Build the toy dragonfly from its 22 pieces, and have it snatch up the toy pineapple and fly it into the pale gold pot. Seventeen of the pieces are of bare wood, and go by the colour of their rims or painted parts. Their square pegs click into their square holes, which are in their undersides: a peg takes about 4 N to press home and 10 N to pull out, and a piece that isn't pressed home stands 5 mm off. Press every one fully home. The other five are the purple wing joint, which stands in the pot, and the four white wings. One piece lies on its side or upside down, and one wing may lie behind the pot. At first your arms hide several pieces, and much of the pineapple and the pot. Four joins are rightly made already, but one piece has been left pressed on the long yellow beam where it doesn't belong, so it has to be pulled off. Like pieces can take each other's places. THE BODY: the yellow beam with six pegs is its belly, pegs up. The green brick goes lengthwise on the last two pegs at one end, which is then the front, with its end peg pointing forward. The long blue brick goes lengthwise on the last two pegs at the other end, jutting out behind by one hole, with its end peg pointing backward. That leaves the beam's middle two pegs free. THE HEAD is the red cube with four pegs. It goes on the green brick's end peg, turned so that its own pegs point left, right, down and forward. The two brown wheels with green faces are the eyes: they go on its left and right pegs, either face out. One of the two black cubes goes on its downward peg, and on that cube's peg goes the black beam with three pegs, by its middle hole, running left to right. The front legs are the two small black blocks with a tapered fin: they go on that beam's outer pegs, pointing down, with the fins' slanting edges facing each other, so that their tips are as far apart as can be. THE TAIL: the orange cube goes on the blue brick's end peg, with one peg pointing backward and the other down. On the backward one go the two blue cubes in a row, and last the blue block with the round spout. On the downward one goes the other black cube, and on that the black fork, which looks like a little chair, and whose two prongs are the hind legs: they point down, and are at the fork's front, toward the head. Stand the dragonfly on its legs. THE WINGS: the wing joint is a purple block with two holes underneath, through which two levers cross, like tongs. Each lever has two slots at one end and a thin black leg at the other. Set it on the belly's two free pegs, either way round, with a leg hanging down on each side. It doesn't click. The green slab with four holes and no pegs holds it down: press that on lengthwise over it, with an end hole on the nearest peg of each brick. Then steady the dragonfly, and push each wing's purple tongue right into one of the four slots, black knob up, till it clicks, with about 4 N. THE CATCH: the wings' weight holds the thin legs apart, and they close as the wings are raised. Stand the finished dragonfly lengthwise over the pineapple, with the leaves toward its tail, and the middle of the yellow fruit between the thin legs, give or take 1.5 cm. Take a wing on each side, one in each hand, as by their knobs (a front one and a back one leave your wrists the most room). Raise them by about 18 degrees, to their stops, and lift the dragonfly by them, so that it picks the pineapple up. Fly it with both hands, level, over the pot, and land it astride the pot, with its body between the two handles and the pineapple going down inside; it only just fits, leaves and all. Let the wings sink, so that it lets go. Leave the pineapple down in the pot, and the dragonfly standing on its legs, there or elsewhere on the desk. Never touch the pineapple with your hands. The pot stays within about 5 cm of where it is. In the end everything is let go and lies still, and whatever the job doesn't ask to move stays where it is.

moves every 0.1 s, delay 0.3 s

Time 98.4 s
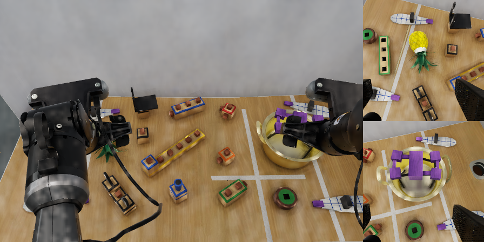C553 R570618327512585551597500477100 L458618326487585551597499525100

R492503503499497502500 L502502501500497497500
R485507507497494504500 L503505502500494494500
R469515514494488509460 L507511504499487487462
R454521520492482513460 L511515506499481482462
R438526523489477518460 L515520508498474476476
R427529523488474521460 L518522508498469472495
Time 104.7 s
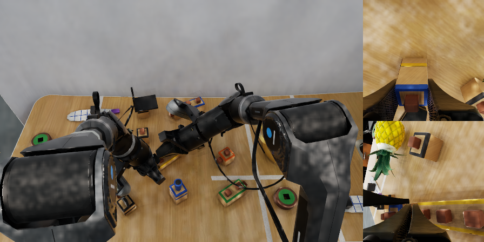C553 R488658341422562490556575534002 L484660335526594522436500577031

R517547490495500488500 L501494505503499500490
R520554489494501486500 L500492507504499500490
R521556488494500486500 L499490509504499500490
R521557489494500485505 L499488509505498499490
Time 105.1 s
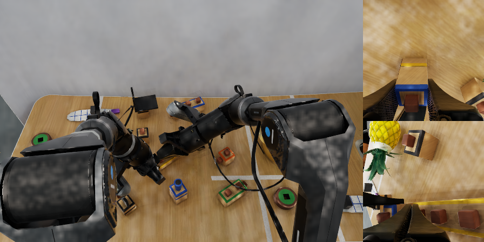C553 R489659341423563490557575534001 L484660335527594522436500577031

R521556489495500485505 L500487510506498499490
R521554490495500486505 L501487511507499500490
R521554490495500486505 L501485512506499501490
R521554489495500486505 L500484513506498502490
R521554489495500486505 L500484513505498501490
R521553489495500486505 L499483514505498499490
R520554489495500486505 L499483514506498497490
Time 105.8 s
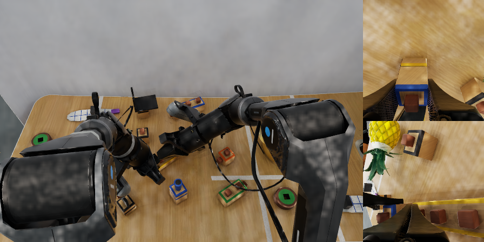C553 R489659341423563490557575534000 L484660335527594522436500577031

R520554489495500486505 L499482514508499497490
R521553489496500486505 L500482515510499499490
R521553489496500486505 L500482515510499502490
R516543492496500488505 L499482507504499502490
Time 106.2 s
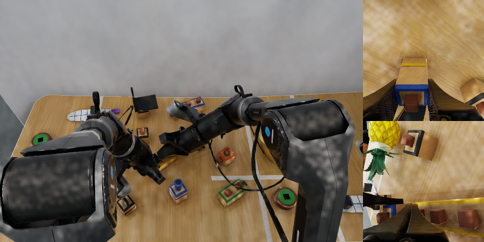C553 R489659341423563491557575534000 L484660335527594522436500577031

R512533495497500491505 L498482498498499502490
R507521497498500495505 L497480500
R502509499498500498505 L499478501
R501500501499501499505 L499475503
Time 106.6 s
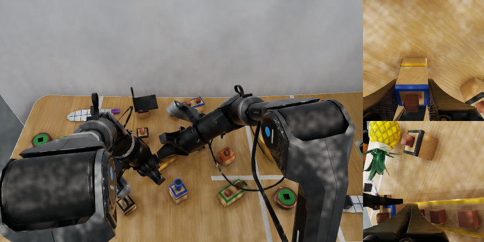C553 R489659341423563490557575533000 L484660335527594523436500577031

R500490503500501500505 L499472503503501499490
R501490502500501499505 L500476503503501499490
R502491502500500499506 L501481503503501499490
R503497502500500498506 L501486503
